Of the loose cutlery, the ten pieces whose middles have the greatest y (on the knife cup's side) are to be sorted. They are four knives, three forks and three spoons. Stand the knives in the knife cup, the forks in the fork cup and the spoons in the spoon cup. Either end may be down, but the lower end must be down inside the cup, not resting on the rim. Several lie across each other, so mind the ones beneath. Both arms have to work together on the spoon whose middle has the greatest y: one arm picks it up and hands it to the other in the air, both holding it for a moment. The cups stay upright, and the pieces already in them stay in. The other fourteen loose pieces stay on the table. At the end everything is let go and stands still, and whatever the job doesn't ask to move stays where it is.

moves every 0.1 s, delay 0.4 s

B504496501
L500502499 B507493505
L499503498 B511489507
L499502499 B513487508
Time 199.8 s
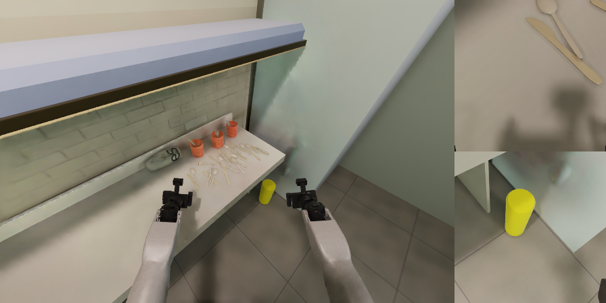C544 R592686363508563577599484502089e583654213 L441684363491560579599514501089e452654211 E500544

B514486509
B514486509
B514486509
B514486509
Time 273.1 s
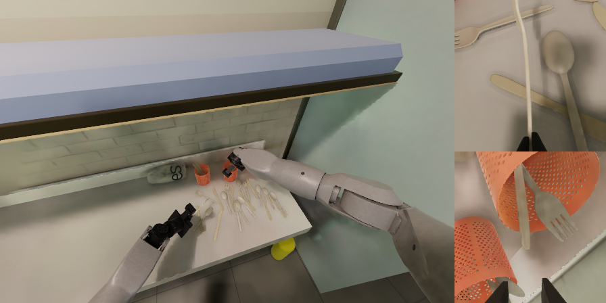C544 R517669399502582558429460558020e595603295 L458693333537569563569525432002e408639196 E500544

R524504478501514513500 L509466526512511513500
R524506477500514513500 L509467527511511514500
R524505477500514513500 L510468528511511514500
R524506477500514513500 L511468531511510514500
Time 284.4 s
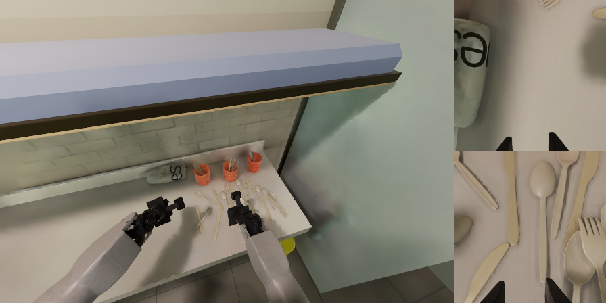C544 R505692341466570563593515534025e557654203 L434669335507572569541561432022e387623198 E500544

R503501504 L484512470499482478500e542515457
R503499504 L489509477499485481500e539514468
R501499503 L493506483500487483500
R501499502e510501505 L494504487500488484500
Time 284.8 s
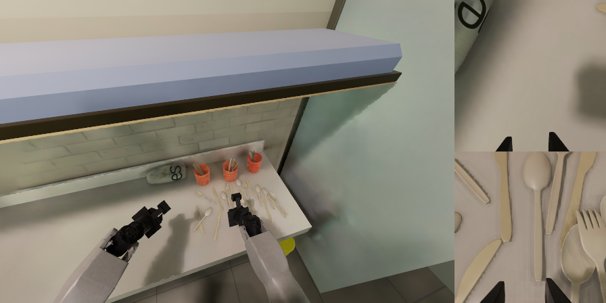C544 R505696341466570563593515533025e559654204 L426670325509570571569547445022e398628181 E500544

R501499502e512501506 L494502489500489485500
L496502493500493490500
R503501501 L498504493499494491500
L497502494499493490500
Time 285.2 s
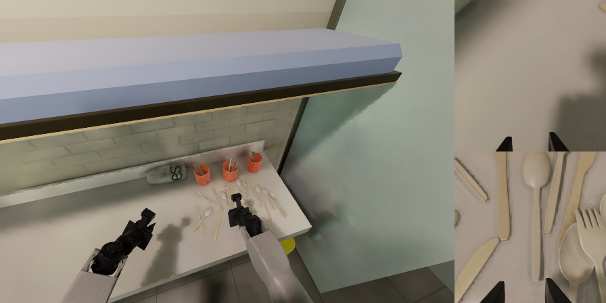C544 R506697342467570563593514533025e561654205 L421674317511568573588527462022e412633169 E500544

R498501499 L495501495500492490500
Re512501505 L498501497500495494500
Re513501506 L499501496500497495500
R502500501 L497501495500496494500
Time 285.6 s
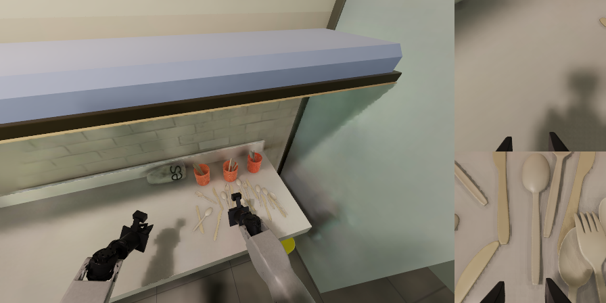C544 R506696342467570563593514534025e564654206 L419674314514565574595513471022e421637165 E500544

R503500501 L497502495500496494500
L498502497499498497500e501499498
R498500499 Le496498499
R498500499
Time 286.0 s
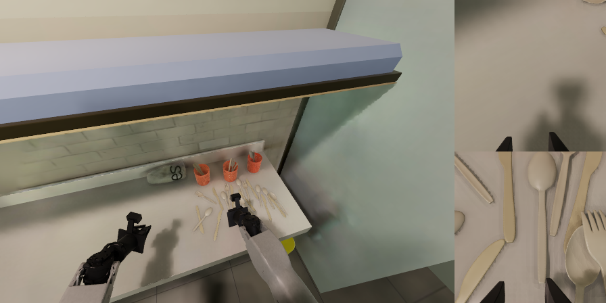C544 R506697342466570563593514534025e566654207 L418673313514564576598504478022e426638164 E500544

hold
hold
hold
R497504505
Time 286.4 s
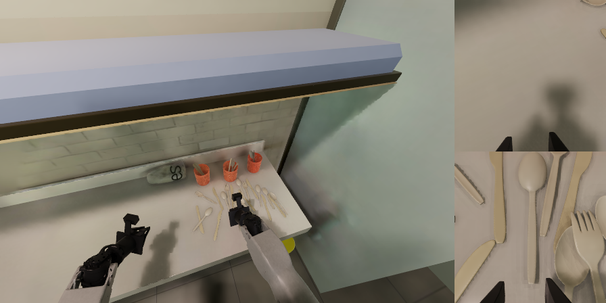C544 R507697342467570563593513534025e567654208 L417674312515564576598500481022e428639164 E500544

R494508509
R493513512
R492512512
R492511510499501500500
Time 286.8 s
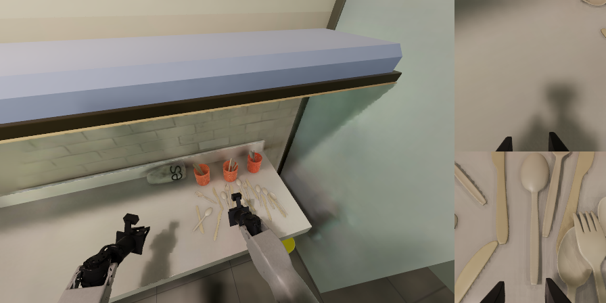C544 R506697343467570564593513534025e566654208 L417674312515564576598500481022e428639164 E500544

R493509508e500499512
R495505505e505500510
R497504503
R503507503
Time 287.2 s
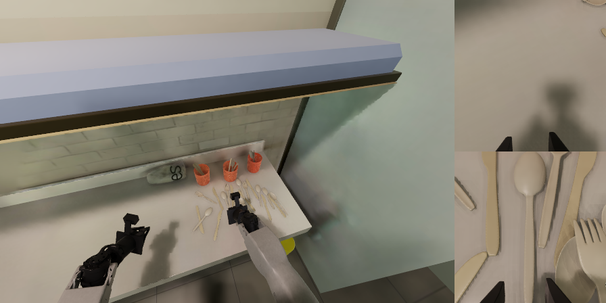C544 R505701346468570564593513533025e565654212 L417674312515564576598500481022e427639164 E500544

R503510502
R501509501
R500507502
R499505501
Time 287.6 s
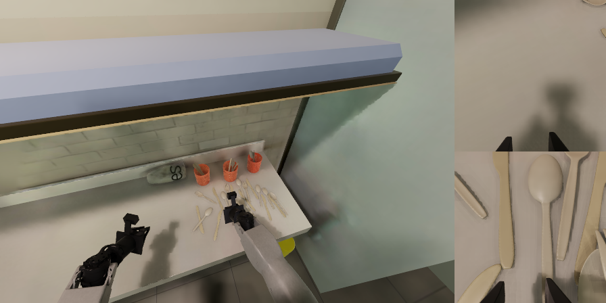C544 R501704348467570563593514533025e565654216 L417674312515564576598500481022e427639164 E500544

R499502501e506500504
Re506500503
hold
R502501500
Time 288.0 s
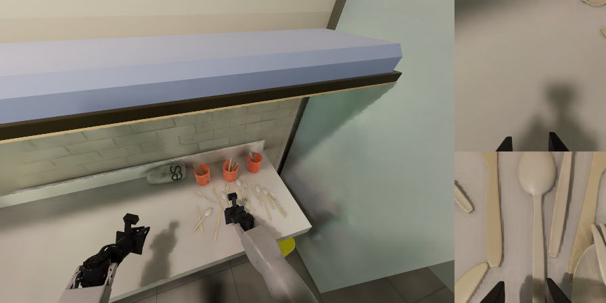C544 R502707349468571563594513532025e565654216 L417674312515564576598500481022e427639164 E500544

R502501500
hold
hold
hold
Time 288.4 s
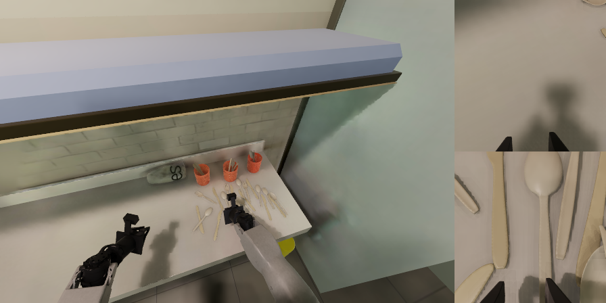C544 R501707349467570563593514533025e566654217 L417674312515564576598500481022e427639164 E500544

R503501501
R506502502
R508503502
R507504502
R503504502
R500505501
R499504501
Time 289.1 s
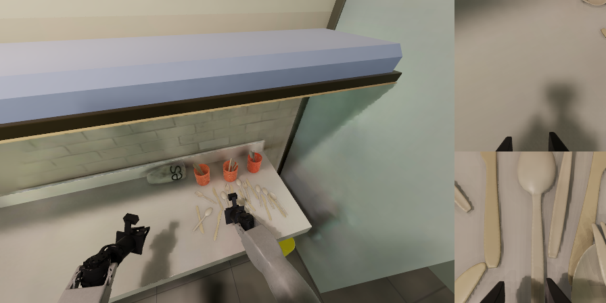C544 R502708349468571563593514533025e567654217 L417674312515564576598500481022e427639164 E500544

R499504501
R498503501
R499502501
R499503501
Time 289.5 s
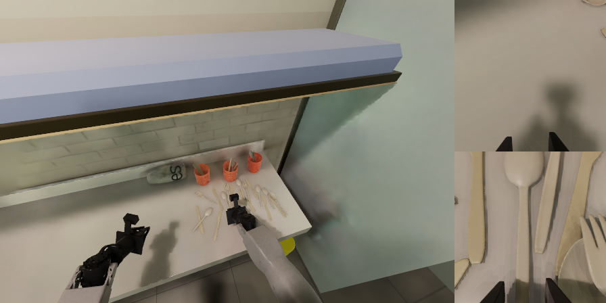C544 R504710349468571563594513532025e568654218 L417674312515564576598500481022e427639164 E500544

R499503500
R499503500500500500476e505500503
R499503499500500500476e505500502
R500502499500500500490
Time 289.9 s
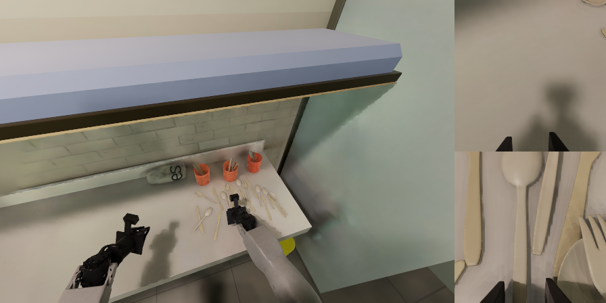C544 R505711350468570564594514532025e568654218 L417674312515564576598500481022e427639164 E500544

R501502499499500499494
R501502499499500499494
R500501499500500500494
hold
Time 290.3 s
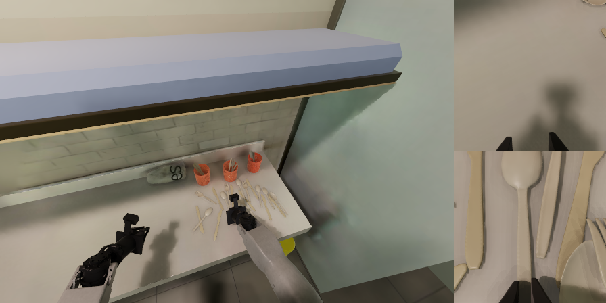C544 R504711350467569564593514533008e569654219 L417674312515564576598500481022e427639164 E500544

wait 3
R502491500500500500506 L507501502
R502481499 L514501504500501500500
R503470501502497498500 L520503506500503501500
R502460504505494498500 L521504507500504502500
R503463505505494497500 L516502508500503502500
R504466507507491495500 L517503509500503502500
R503466509510487493500 L522505509500504502500
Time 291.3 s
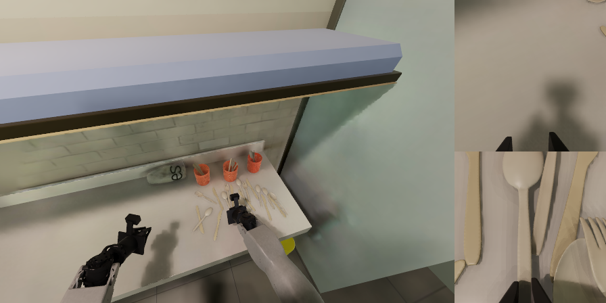C544 R505710350469571563594513532008e569654219 L418675312514565575598500481022e428639164 E500544

R505466512512485491500 L526507510500506502500
R511467516513487490500 L525508510500506502500e494502511
R512468517513488491500 L521510510500505503500
R510467517513487491500 L521509510501505503500
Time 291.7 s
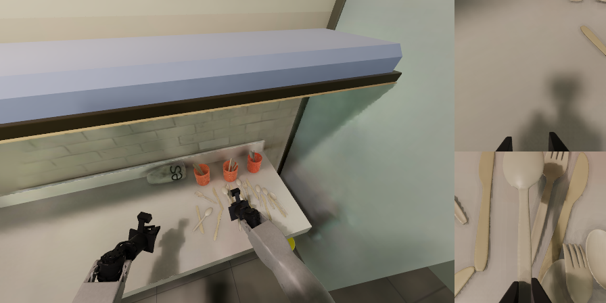C544 R507697350466568565590504543008e578653220 L428677314517565574597502476022e428640166 E500544

R508469516512486490500e538484529 L522511510501505502500
R509469518512487490500 L523512510500505502500
R512468522513488490500 L521512510500504503500
R512469521512488489500 L519511510501504503500
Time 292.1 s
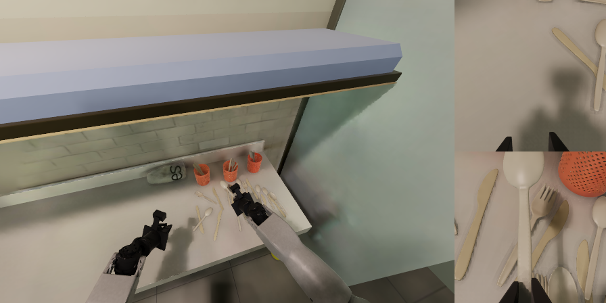C544 R510688355464563568582487556008e591651227 L437680317521567572595504469022e427641169 E500544

R512470521512489489500 L518512509500505502500
R511471521512489489500 L517514508500505502500
R511473522511489488500 L515513509501505503500
R512474523511489487500 L514513508501505503500
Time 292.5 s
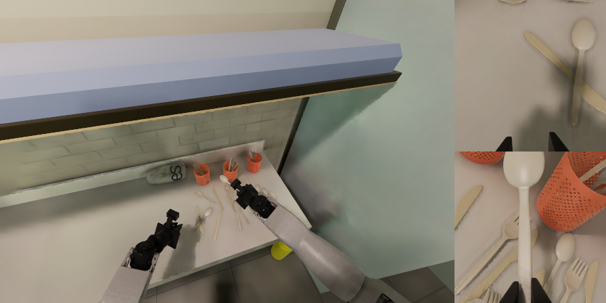C544 R515678361460558571566464566008e605644238 L448686320524567570592507462022e427643174 E500544

R513473526511490486500 L513513507500505502500
R514476526511491486500 L510513506500505502500
R514478526510491486500 L508513506500505503500
R514479525509491485500 L507514505500505503500
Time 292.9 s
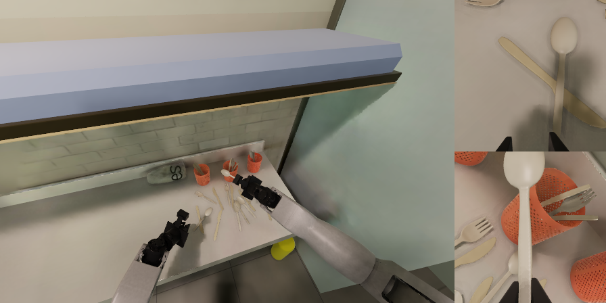C544 R519669369458553574548444568008e615636248 L455692323527568568589510456022e427644178 E500544

R515479526508492484500 L506513505501505502500
R515478528508492484500 L504512504501504501500
R514480529507492483500 L502511503
R514482528506493483500 L501511502
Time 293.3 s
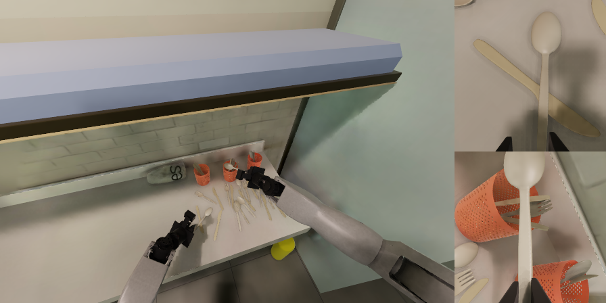C544 R524663377459551576529429564008e620628256 L460697324529569566586512450022e426645182 E500544

R514483528504494483500 L501510502
R513483528504494482500 L501510501
R513483529503494482500 L501505502
R512484528502494482500 L502501502
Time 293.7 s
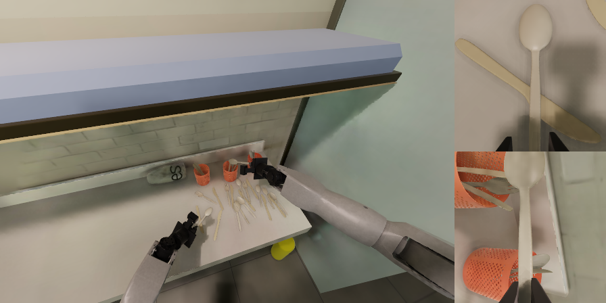C544 R532658388464553577501418557008e625618267 L461703325531570565583513446022e425645185 E500544

R512485528500494482500 L502499502
R511487527499494482500 L501499502
R508487526498494483500e487481523 L501499501
R506488525497494483500e484482523
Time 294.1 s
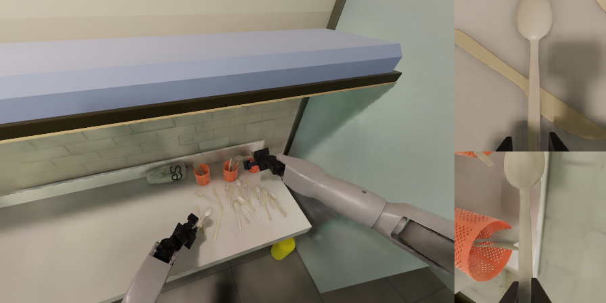C544 R539654399473558577475419553008e625609276 L461706325531570565583513446022e425645185 E500544

R506493523495494483500
R506493523494494483500
R506491523494493484500
R504490521493494485500
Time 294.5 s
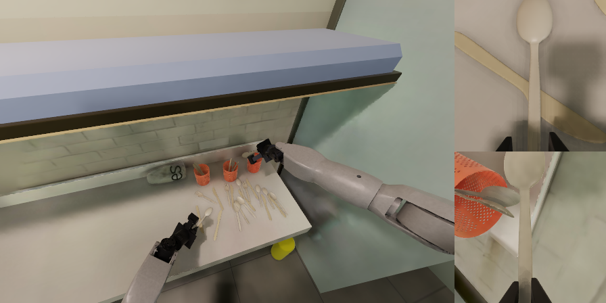C544 R546652409484566573451430552008e622600285 L461706325531570565583514446022e425645185 E500544

R500492514495496490500
R497494511495496492500
R498498509494495492500
R501500508494496492500
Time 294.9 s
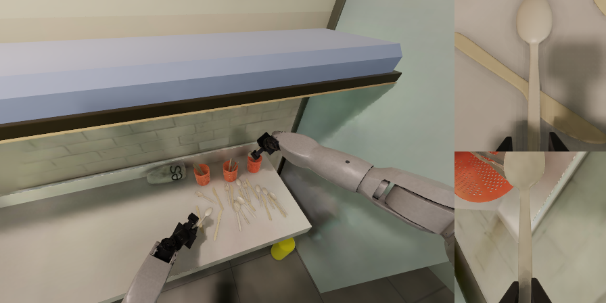C544 R552652417494575566433449553008e616594293 L461706325531570565583514446022e425646185 E500544

R497496507496496494500
R497495506497497496500
R498497506496497496500
R499499505496497496500
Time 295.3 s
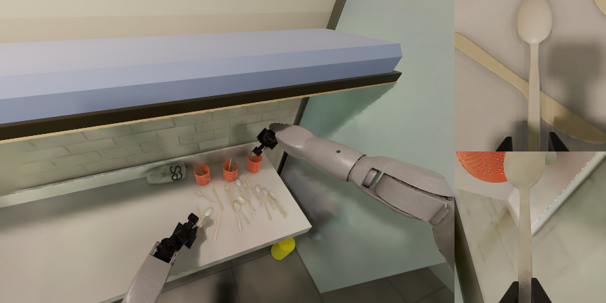C544 R554652422501581559425461553008e610589298 L461706325531570565583514446022e425646185 E500544

R498499505496497496500
R496498503497498497500
R495497501
R494498500
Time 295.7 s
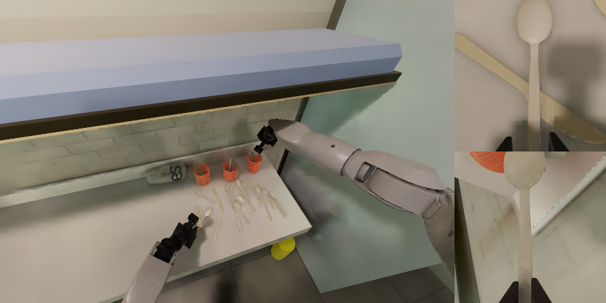C544 R555651425503583555421469552008e605587301 L461706325531570565583514446022e425646185 E500544

R495499499
R495499498
R496499499
R497499500
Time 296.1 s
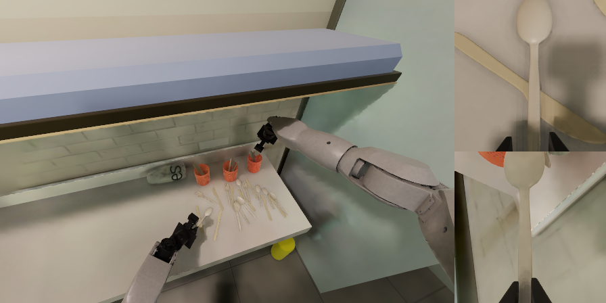C544 R556651426505585553419472552008e602586302 L461706325531570565583514446022e425646185 E500544

hold
hold
hold
hold
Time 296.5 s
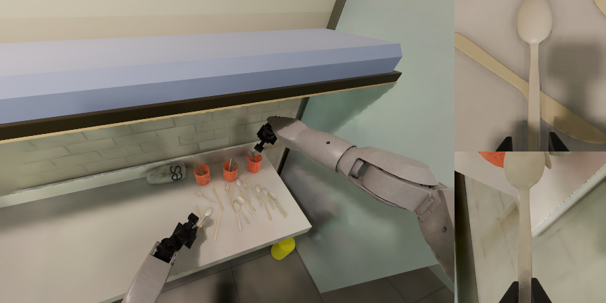C544 R556651426505585553419473552008e602586302 L461706325531570565583514446022e425646185 E500544

hold
R499508499500500500490 L500502500
R498517498 L500504500
R496529496 L500506500
R495541494 L500507500
R496535493 L500505501
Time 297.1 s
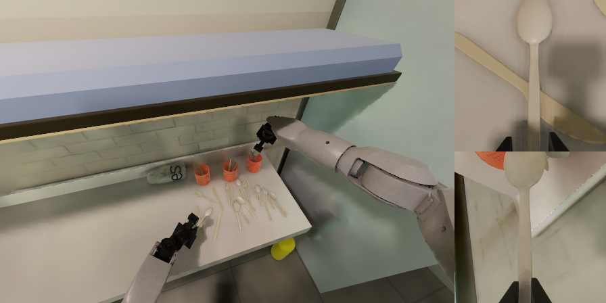C544 R555651426505585553419473551008e602586302 L461706325531570565583514446022e425646185 E500544

R496531493 L500505501
R497526497 L500505501
R498518499 L500505500
R497516498 L500504500
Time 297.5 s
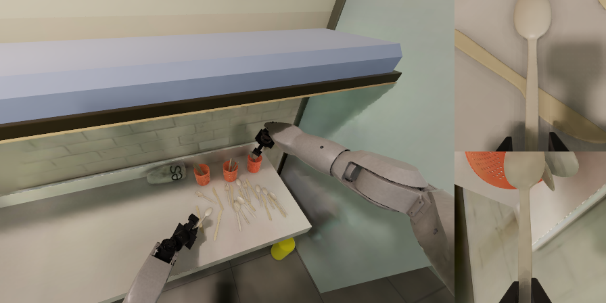C544 R554658426505584553418473551008e599589302 L461708325531569565583514446022e426646185 E500544

R498517498 L500503500
R499518497 L500503501
R498517496 L500502501
R499512497
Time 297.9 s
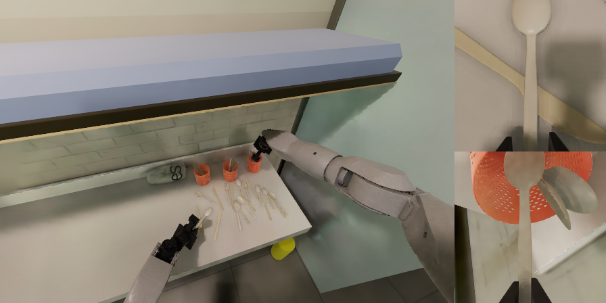C544 R553668424505585552418473551008e596593301 L462710325531569565583514446022e426646186 E500544

R499510498 L500501500
R499509499 L499502500
R500511499 L500502500
R499512498 L500502500
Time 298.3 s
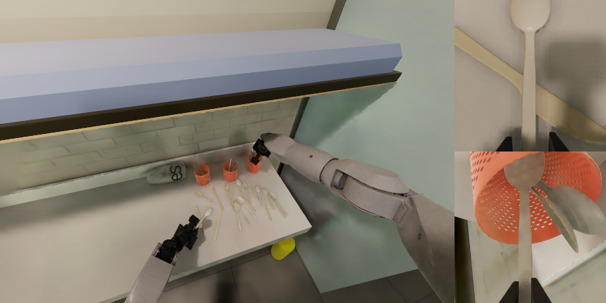C544 R552673424505585552418474551008e594595301 L462710325531570565583514446022e427646186 E500544

R499509498
R499506498500500500514
R499503499500500500514 L500501500
R500503499501500500512 L500501500499501500478
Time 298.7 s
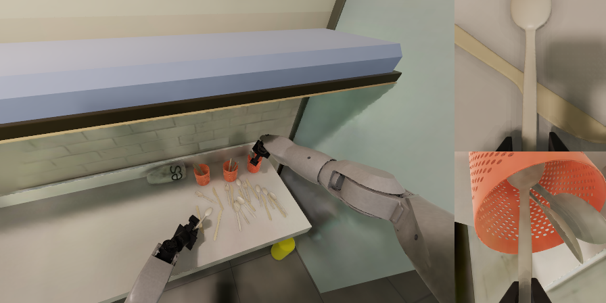C544 R552676424505585553418473551008e592596301 L461711325531570565583514446022e427646186 E500544

R500503499 L500501500499501500478
R501503499 L499500500500500501490
R500503499 L500501499500500500493
L500501499500500500493
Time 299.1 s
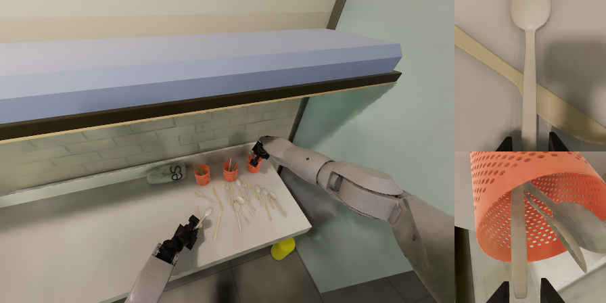C544 R552677423505585552418474551020e591596300 L462711325531569565583514446016e427646186 E500544

L499500500500500500493
hold
hold
hold
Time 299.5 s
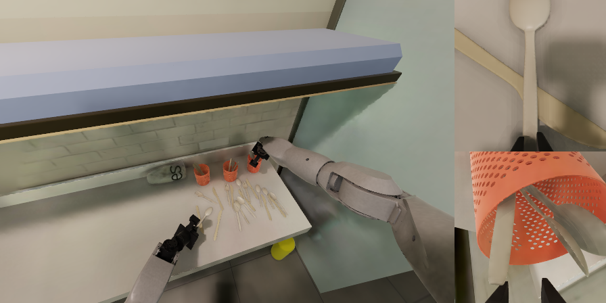C544 R552678423505585553418473551020e592597300 L462711326531569565583514445008e427646187 E500544

hold
R500495495500502502500 L500490500500500500506
R501489490501504504500 L500480499
R503489485501507506500 L502470502501502502500
R510491485502510507500 L505463505502505504500
R510493484502510507500 L504462507503505506500
R509496480501511509500 L505463512505508509500
R507496477501512511500 L510464515506511511500
